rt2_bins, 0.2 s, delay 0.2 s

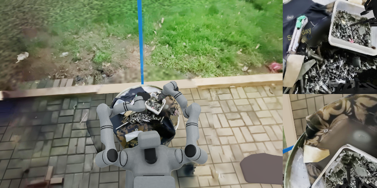R 513 -114 86, 26 16 -95, -97 5 -25, 21. L 370 9 124, 25 -13 -96, -35 -94 3, 14. Camera -166 46 1204, 56 -1 -83, -4 -100 -2

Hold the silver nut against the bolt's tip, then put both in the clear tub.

0 125 111 140 135 128 134 168 145 117 127 127 121 118 255
